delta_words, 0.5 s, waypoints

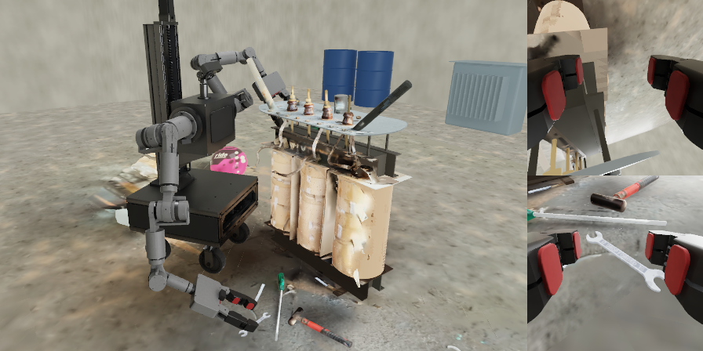R -47 1158 1406, 85 52 7, 4 8 -100, 106. L 149 493 2289, 51 84 -19, 75 -33 56, 106. Camera 1199, 0 34 94, 100 0 0

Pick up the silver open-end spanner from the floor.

R down 5 away 1 tipaway 0 L right 0
